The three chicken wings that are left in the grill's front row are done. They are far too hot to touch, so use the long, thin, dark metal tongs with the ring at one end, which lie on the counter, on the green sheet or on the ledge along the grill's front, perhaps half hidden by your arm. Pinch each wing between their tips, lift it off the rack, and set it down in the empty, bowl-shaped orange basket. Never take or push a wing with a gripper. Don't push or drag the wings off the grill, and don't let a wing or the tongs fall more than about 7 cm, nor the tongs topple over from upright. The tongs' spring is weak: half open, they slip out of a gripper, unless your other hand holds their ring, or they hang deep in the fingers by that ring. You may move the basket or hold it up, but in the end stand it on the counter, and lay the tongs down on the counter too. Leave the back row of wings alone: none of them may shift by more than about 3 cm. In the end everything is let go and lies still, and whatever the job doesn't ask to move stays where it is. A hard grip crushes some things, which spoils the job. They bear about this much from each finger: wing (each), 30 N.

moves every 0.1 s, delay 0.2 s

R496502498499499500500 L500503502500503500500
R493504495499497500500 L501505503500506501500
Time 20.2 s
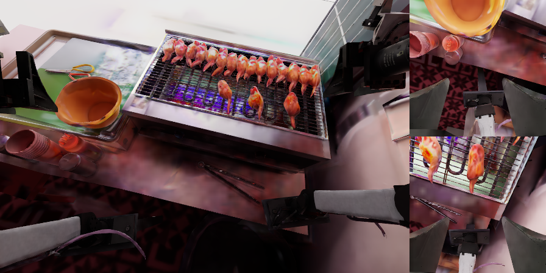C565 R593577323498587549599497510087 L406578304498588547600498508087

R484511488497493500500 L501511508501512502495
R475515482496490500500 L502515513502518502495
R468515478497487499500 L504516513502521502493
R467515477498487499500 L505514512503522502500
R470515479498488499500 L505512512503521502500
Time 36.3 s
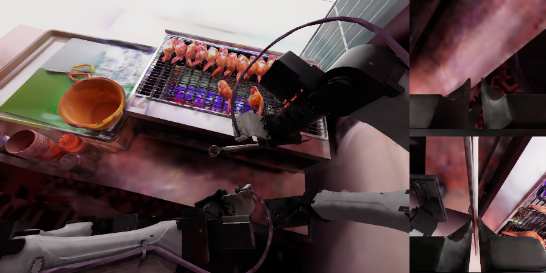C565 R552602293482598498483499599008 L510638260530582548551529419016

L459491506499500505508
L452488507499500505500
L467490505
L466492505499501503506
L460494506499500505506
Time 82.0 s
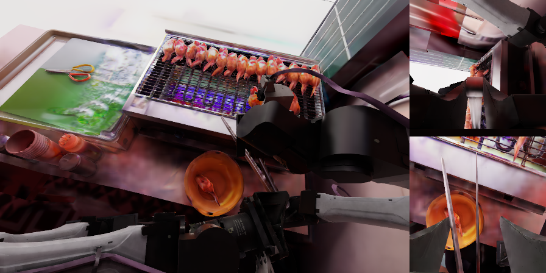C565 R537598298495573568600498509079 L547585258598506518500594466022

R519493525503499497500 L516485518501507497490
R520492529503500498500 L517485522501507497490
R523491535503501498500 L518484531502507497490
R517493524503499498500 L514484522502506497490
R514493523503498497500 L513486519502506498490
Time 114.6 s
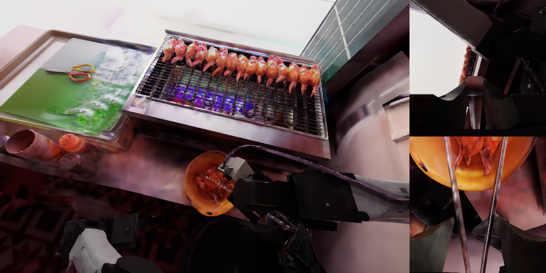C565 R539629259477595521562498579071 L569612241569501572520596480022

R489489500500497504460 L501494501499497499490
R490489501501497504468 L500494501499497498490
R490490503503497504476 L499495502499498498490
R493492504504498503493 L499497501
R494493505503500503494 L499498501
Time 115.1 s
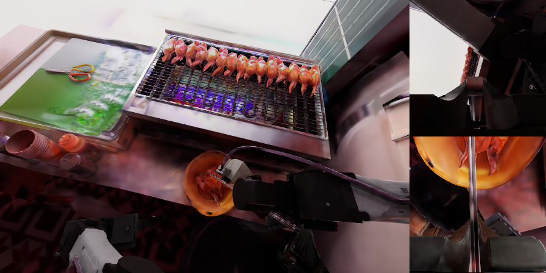C565 R538629258475595517559501580008 L570611241568501573519596481022

R495494504503500502494
R496496504503501502494
R497497503 L501500499498500498490
R498498503 L502500499498501497490
R498498502 L502500499498501497490
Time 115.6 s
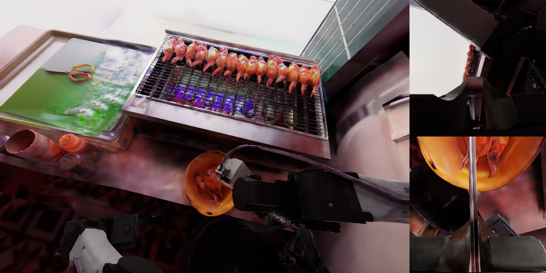C565 R537627258474595518558500581008 L569610241567501575519597482022

R499498502 L502500499498501498490
R498498502 L502500499
R499498502
R499498501
R499498501 L501501499
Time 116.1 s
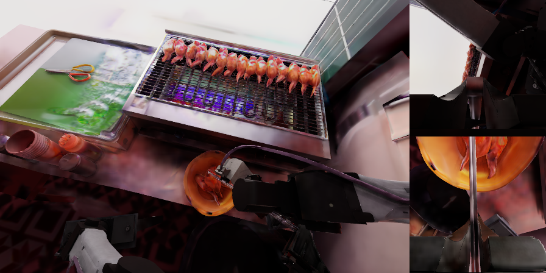C565 R537627258474595520558499581008 L569610241566501575520596482022

R499499501 L501501498
R499499501 L502501498
L502501498
L501501498
L501501498
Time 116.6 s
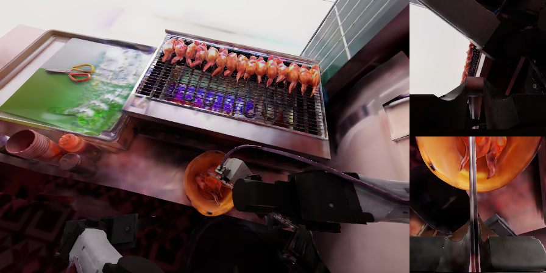C565 R537627259474594520558499581008 L569610241566501575520596481022

L501501498
L502501498
L501501499500501499534
L501501498500501499534
R500500498 L501501499501501501528
R507507493496497495494 L498501503505499506500
R508508492495497495494 L496501506506497507500
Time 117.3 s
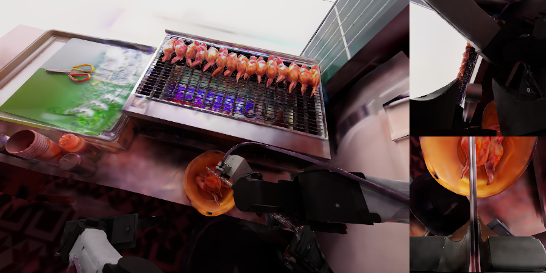C565 R535625261469592524561499580008 L570610240568500573526593476054

R507508492495497495494 L496501506506497507500
R506507493496497496494 L496501506505497506500
R505506494497498497494 L490501498504497505500
R504505496498498497494 L484502490503498504500
R503504498 L475500480501498503500
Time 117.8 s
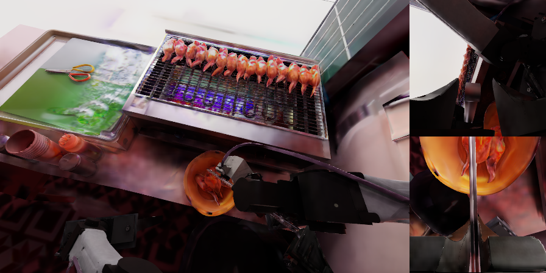C565 R535626259471593522560500580008 L570610240568500573523595478055

R503504500 L467496471
R502502500 L467487472
R496503503500499500494 L468470476499498497500
R490503505500498500494 L470461480499498496500
R487504506 L471458485499497496500
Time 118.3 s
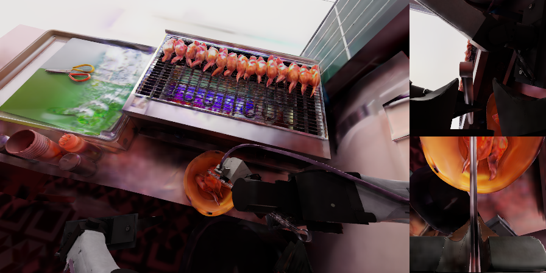C565 R536626259472594520558500581008 L563613230569502573517597481055

R475503511500496502494 L475463489499497497500
R463501515500494504494 L478471492
R456499518500492505494 L481478495
R452496518500491506494 L485484498
R452496519500490507494 L488487500
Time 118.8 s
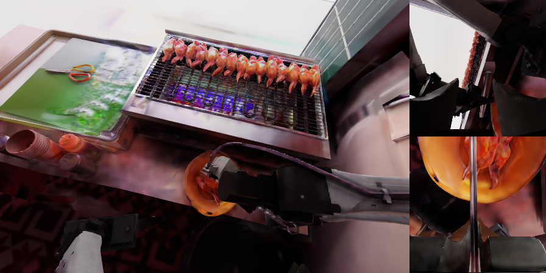C565 R529631262474595518555500584008 L557601222568500573521596480055

R451496519500490507494 L490489502
R464495514500492505494 L490489502
R463495514501492506494 L491489502
R458495516501492507494 L491489502
R450496520501492507494 L493490501
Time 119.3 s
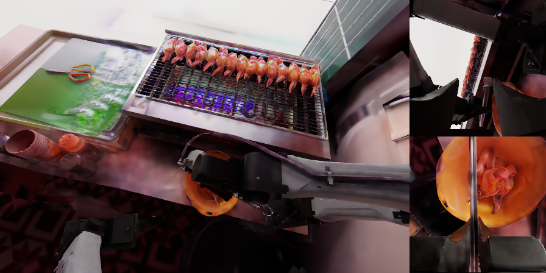C565 R515633268469594514546502589008 L555600222567500574521596481055

R462495515501494506494 L496494501
R462495515501493506494 L498500500
R458495517501493507494 L499503500
R450496521501492508494 L500503500
R462496516501494506494
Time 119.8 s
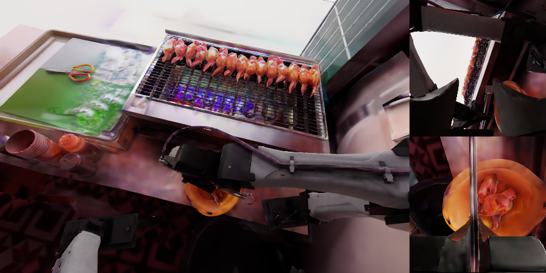C565 R501635273465593511537503593008 L553597222567500574522595480055

R462496515502493506494
R457495517502492507494
R451497520502492508494
R462497517502494507494
R463497517502494507494
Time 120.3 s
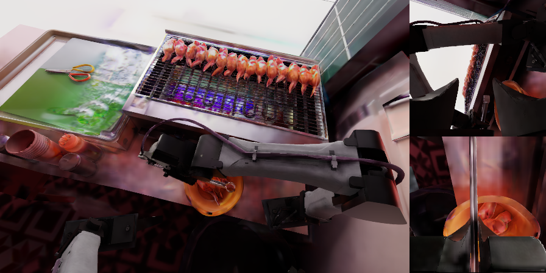C565 R487637278461592508528504596008 L553597222567500574522596480055

R458496518502493507494
R451496521502492508494
R463497516502494506494
R465498516502493506494
R461497517502493506494
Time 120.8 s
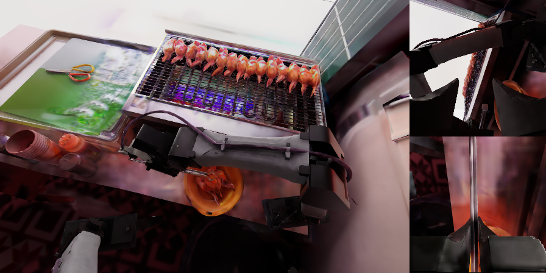C565 R472639284455589506520503598008 L553597222567500574522596480055

R454498521502492507494
R466499516502494505494
R467500516502493505494
R463500517503493506494
R454500520503492508494
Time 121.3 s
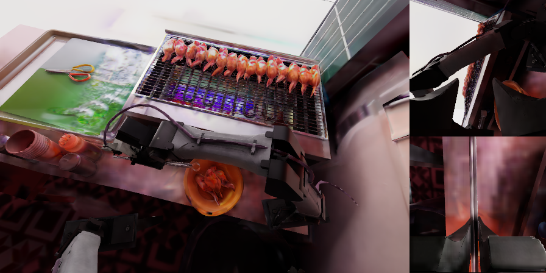C565 R459641289451587504511502599008 L553597222567500574522596480055

R469500515502494506494
R475511513502495505494
R476519513502495505494
R478517511502496505494
R486526508501498503494
